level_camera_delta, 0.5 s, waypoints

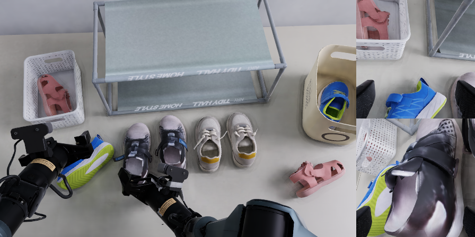R -106 804 215, -61 44 66, 63 77 6, 92. L -264 708 278, 5 65 75, 98 -19 10, 87. Camera 855, 0 90 43, 100 0 0

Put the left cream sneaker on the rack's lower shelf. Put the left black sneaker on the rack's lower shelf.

R560480461504504486501 L560525497510513493501
